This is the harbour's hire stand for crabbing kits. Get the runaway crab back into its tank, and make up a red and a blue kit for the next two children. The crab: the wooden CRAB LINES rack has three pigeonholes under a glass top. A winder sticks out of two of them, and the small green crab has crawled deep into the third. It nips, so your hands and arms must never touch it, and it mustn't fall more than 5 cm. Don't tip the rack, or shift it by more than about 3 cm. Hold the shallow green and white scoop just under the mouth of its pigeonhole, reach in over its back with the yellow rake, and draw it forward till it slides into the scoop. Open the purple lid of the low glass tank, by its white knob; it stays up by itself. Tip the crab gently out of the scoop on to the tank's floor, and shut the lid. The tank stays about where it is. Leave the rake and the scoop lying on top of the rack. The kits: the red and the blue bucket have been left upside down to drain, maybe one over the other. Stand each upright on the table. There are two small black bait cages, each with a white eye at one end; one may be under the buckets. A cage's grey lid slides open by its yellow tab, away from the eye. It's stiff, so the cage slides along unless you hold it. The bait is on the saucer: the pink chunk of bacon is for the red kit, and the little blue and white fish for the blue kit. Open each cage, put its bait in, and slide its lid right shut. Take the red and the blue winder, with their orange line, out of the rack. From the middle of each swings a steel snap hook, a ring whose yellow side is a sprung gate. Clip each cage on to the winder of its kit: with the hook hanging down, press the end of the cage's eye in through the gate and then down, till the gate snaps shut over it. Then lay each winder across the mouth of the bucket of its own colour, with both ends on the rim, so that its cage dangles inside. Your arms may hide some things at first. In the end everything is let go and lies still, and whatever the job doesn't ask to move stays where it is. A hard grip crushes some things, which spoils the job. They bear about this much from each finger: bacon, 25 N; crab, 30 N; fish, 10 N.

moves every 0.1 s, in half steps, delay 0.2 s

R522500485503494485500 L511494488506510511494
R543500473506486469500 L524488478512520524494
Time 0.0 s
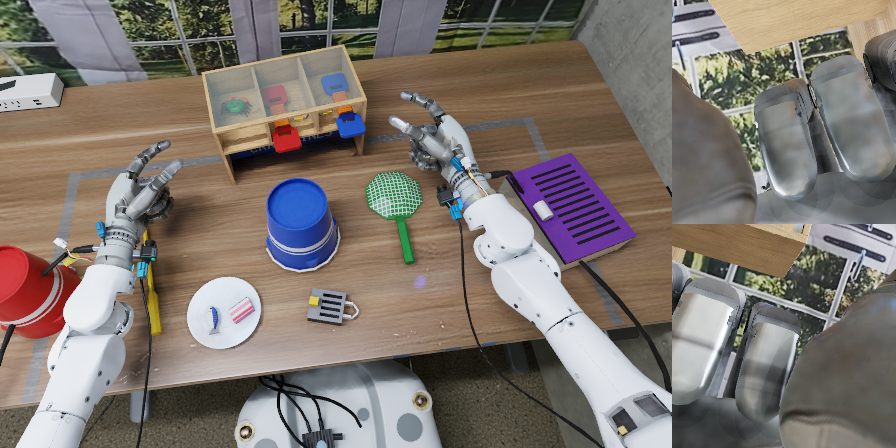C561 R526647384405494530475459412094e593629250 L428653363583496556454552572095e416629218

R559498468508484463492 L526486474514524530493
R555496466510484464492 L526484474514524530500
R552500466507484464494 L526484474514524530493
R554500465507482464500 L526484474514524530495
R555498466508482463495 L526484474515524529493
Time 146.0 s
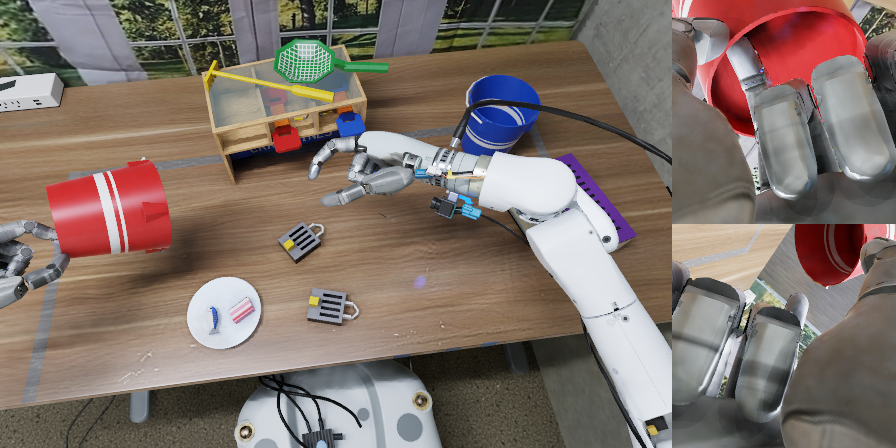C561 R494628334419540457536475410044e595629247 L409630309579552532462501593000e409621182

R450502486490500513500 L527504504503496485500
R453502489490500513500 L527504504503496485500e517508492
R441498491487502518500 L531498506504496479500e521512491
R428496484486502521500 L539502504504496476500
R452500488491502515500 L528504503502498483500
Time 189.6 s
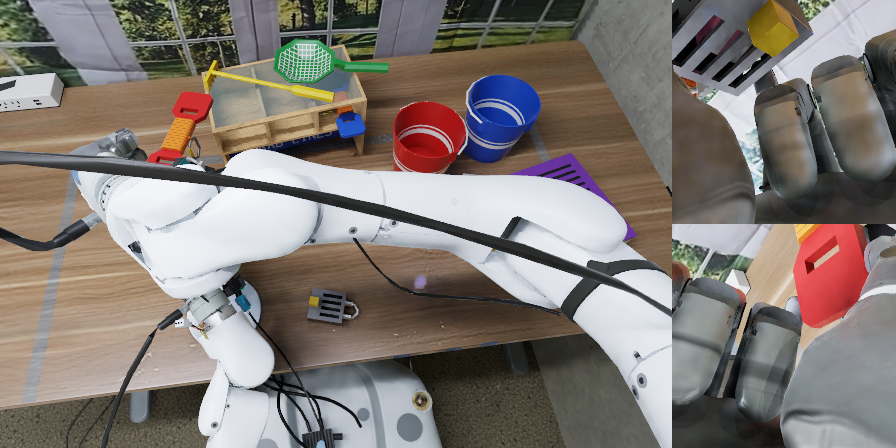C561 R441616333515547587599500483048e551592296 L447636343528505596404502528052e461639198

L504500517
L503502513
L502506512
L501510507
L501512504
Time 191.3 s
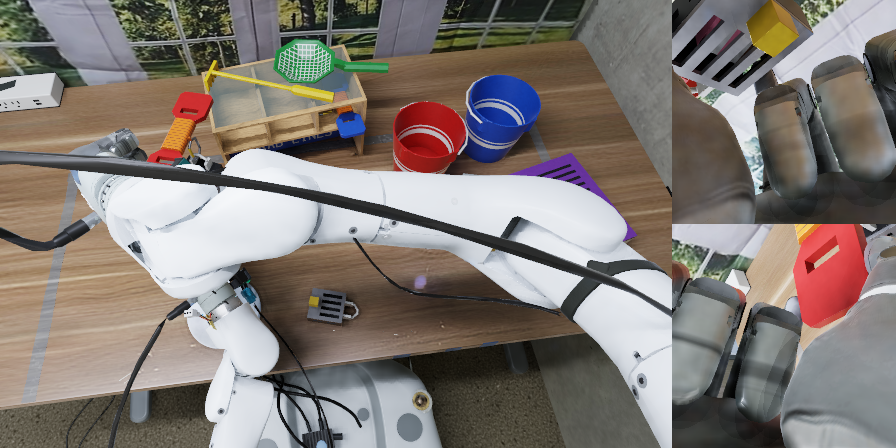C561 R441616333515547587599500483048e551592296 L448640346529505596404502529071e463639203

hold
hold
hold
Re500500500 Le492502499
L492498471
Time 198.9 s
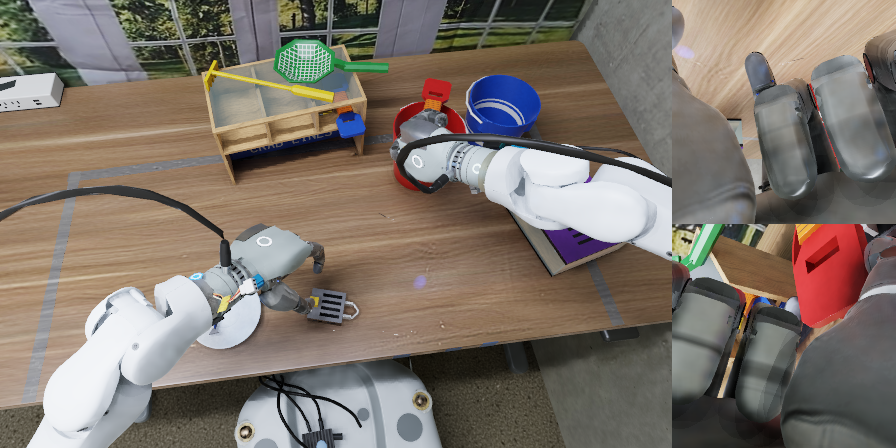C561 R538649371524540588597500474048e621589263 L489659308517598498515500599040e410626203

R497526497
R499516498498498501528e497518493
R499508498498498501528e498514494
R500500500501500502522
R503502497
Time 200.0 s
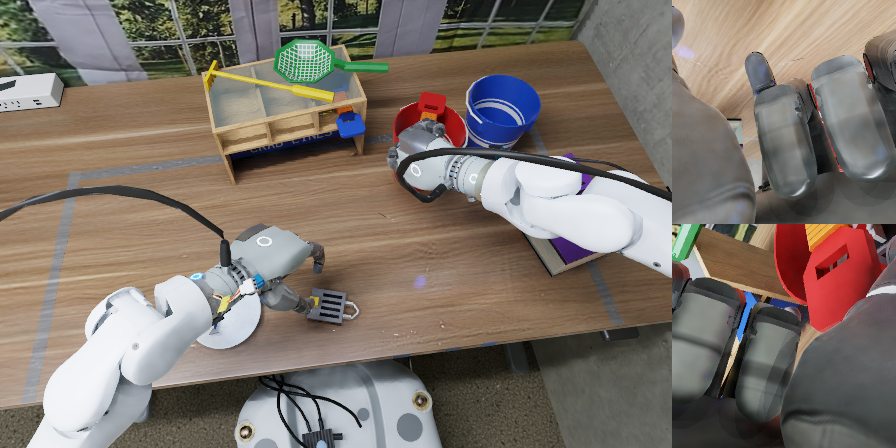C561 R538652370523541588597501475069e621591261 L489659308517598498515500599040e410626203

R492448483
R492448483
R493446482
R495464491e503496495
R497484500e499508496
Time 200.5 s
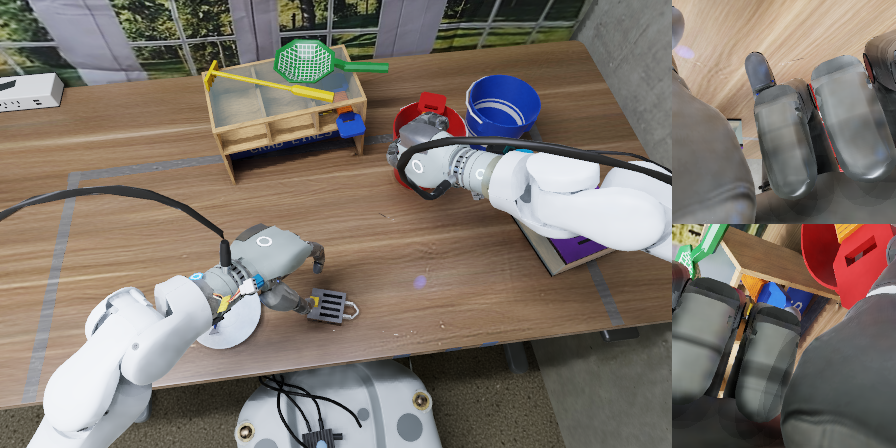C561 R536641365523541588597501474069e623587260 L489659308517598498515500599040e410626203

hold
hold
hold
hold
R492500483492510512500 L500512500
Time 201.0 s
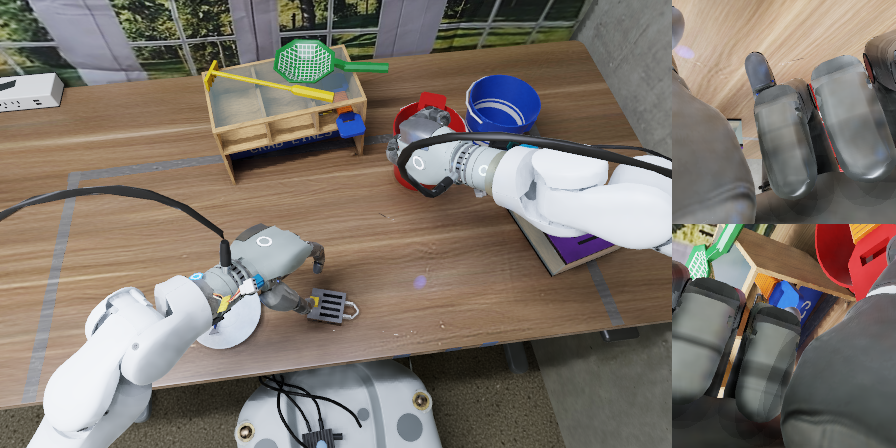C561 R536639365523541589597501475069e623587259 L489659308517598498515500599040e410626203

R482502465485520523500 L500524500
R475500456484522525500 L500532497
R477502455484522525500 L503534495
R477502455483522527500e497534480 L503534495
R475504456483522527500e494542479 L502534496
R477502455483522527500 L502530496
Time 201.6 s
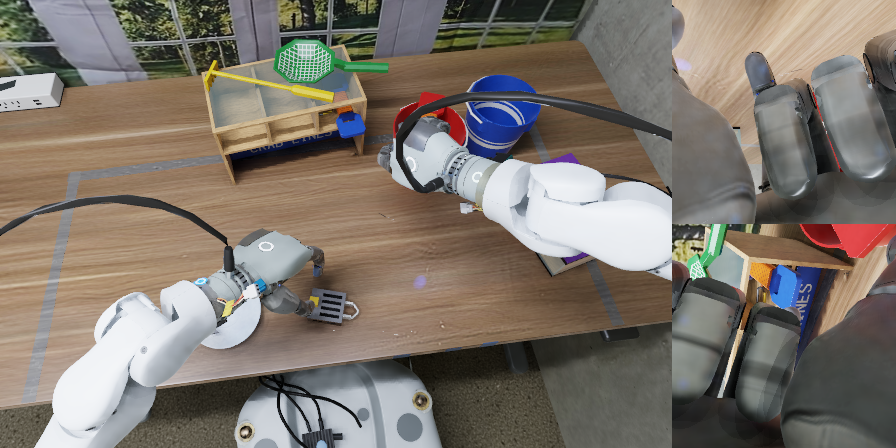C561 R531640356528558576588516455069e624589256 L489665308517599498515500599040e411626202

R478500456483522527500 L502528496
R477502455483522527500 L505526496
R477502455483522527500e490544478 L503526495
R475504453483522527500e486548476 L503524495
R475502453483524527500 L502526496
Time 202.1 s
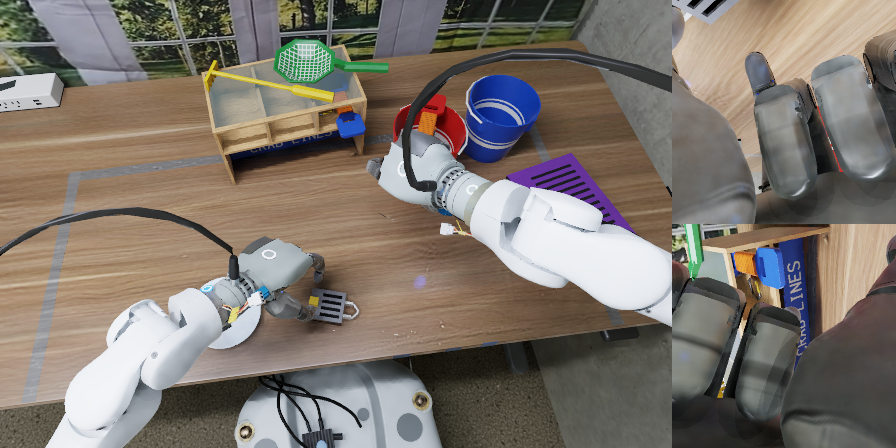C561 R526640345527575560572526435069e622598251 L489671308517599498515500599040e411627201

R475502453481524528500 L503526497
R474502452481522528500 L503526495
R477504455483522527500 L503516495
R475504453483522527500 L503508495
R476508450481522528500
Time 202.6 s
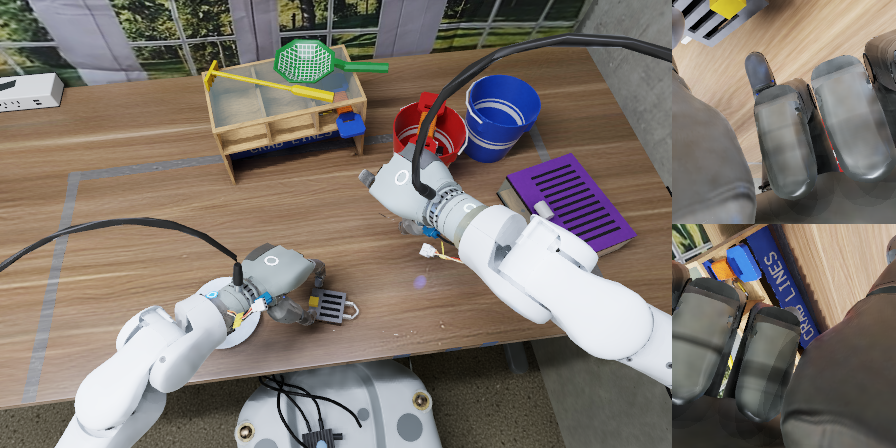C561 R521641335518588543549529418069e618610245 L489676308517599498515500599040e412627201

R476510450481522528500
R476522450480522526500
R473534450480522526500
R474552452480522526493
R476562450482520525493
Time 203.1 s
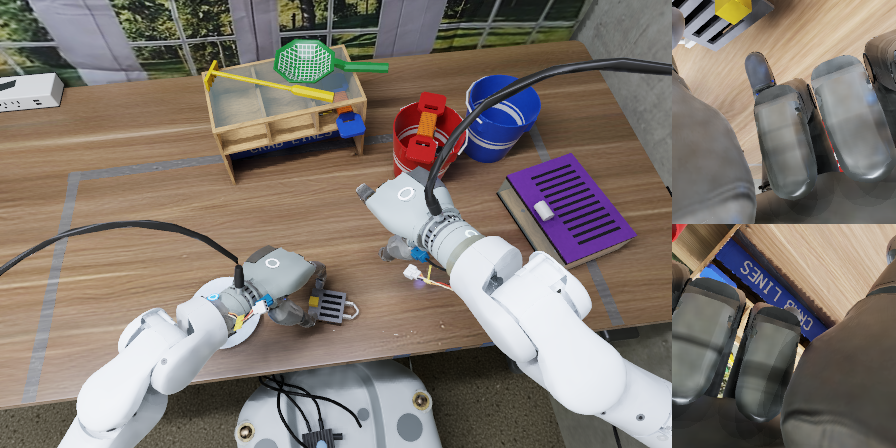C561 R516644324504596526524525406069e611620236 L489677307517599498515500599040e412627201

R484548464487512516500
R487552467488512514494
R486556470488516517494
R486564463484514515500
R486564463485514517494
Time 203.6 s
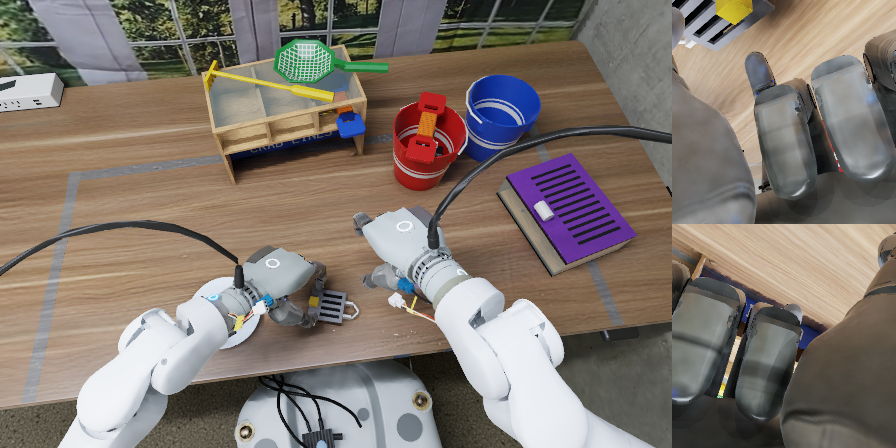C561 R512656316490598516506517402058e604628224 L489677307517599498515500599040e412627201

R487562467487516518493
R487564464487514516500
R492540478492508509500
R495532481492506506494
R493528485493508508494
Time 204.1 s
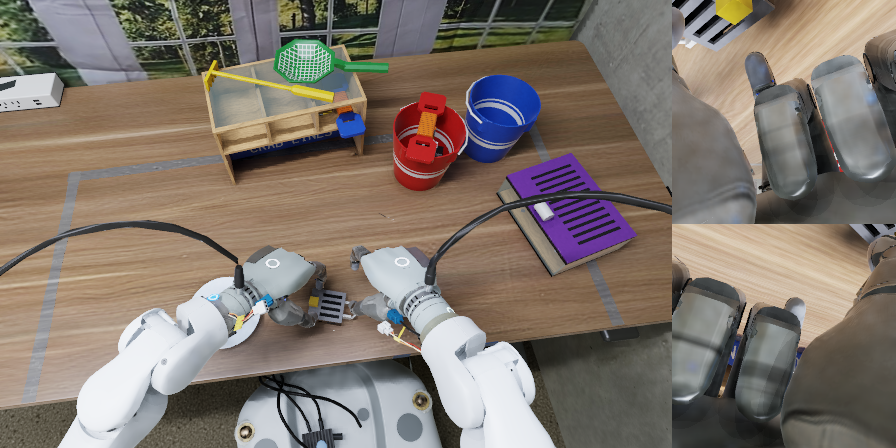C561 R508669309478597509494508400051e599631213 L489677307517599498515500599040e412627201

R492530483493508508500
R495526484493506508500
R496520488495504507500
R498516491497504503500
R497514493497504503500
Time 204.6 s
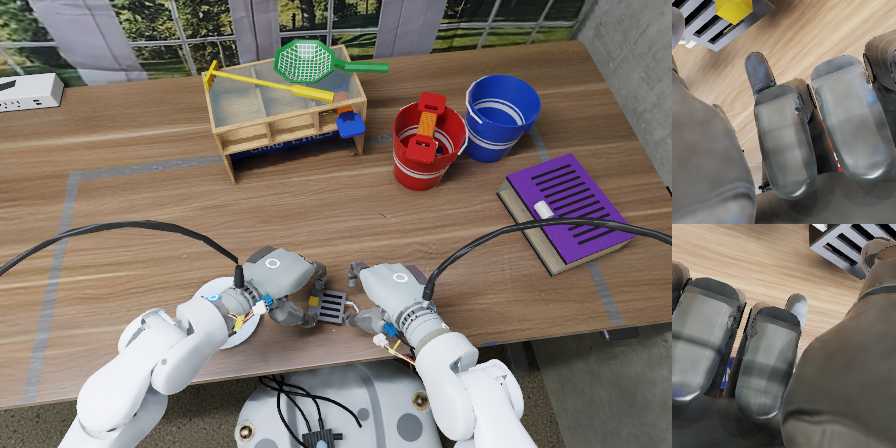C561 R507675307472596506488503401044e597631208 L489677307517599498515500599040e412627201

R495514491497504505500
R495516491497504505500
R499512493
R500506497
hold
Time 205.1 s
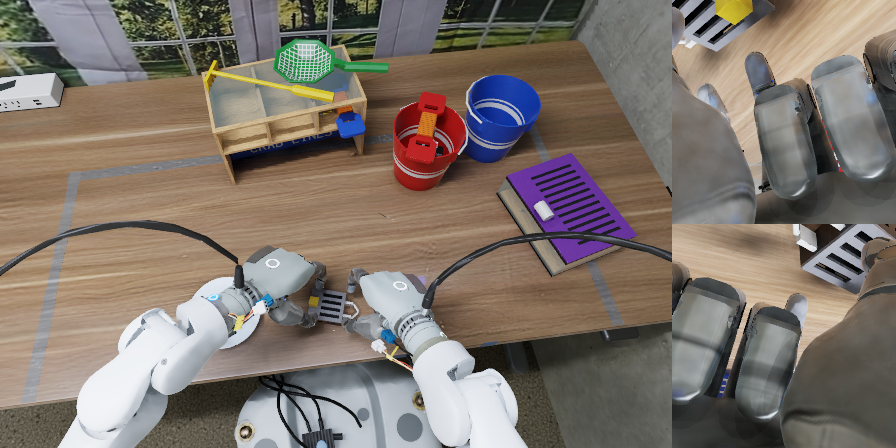C561 R506678305470595505485500401044e595632205 L489677307517599498515500599040e412627201

hold
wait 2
R501520507
R501540514500498500500
R504546512 L500514510
R505536509 L501528517500498500500
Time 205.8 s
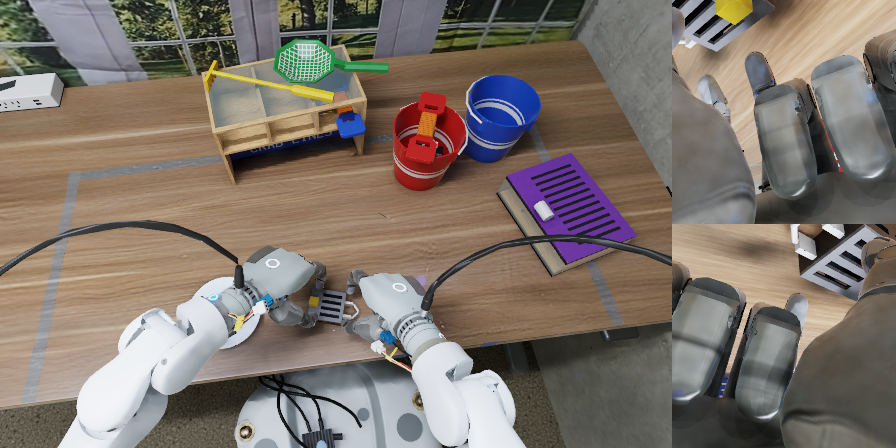C561 R506682306469595504486500401044e595632205 L489677307517599498515500599040e413628201

R501532502 L500534516
R500530500 L501532507
R500520500500500500460 L500520503500500500461
R500508500500500500460 L498506501500500500461
R500502500500500500478 L500498503502500499493
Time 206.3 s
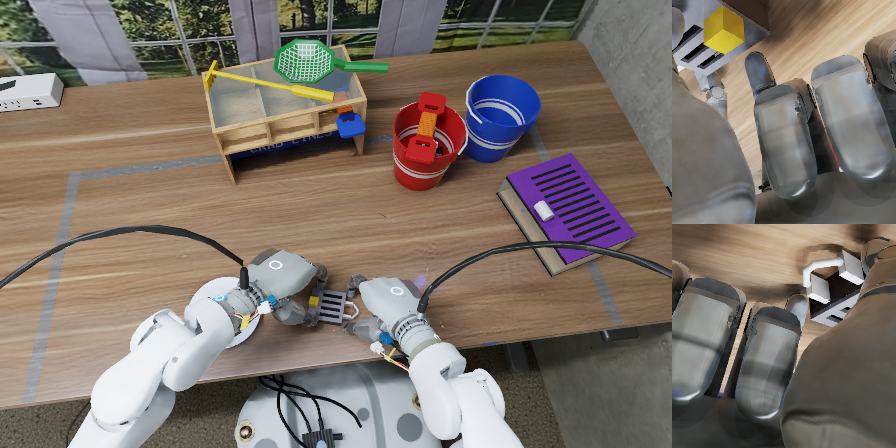C561 R506689307470595504486500401026e595632206 L490684309517598497514500599011e414629202

R500502500499500498478 L500498503500500500493
R500502500497500500478 L500498503501500502493
L485496504
L471498505
L459498507
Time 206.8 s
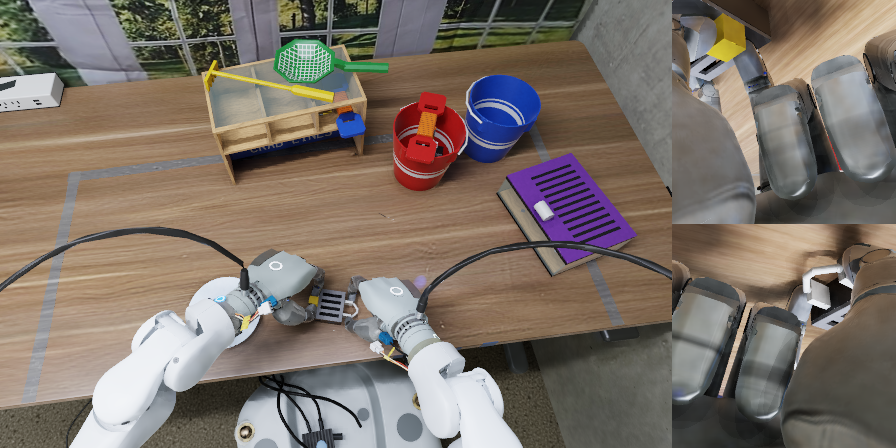C561 R506689307469595504486500401026e594632206 L489684309517598498514500599011e413628202

L458498508
L458498508
L459498507
L461498508
L462500507
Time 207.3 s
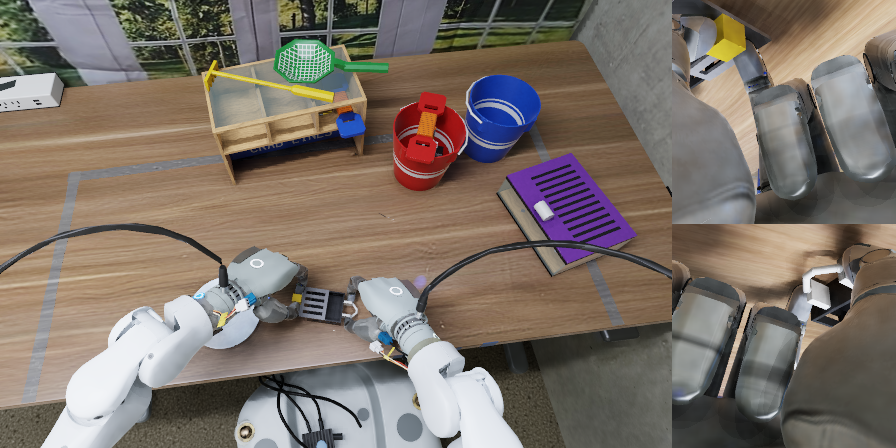C561 R506689307469595504486499401026e594632206 L480684311517598498514500599011e410626202

L469500507
L474500506
L484500505
L491500505
L493500503500500500534
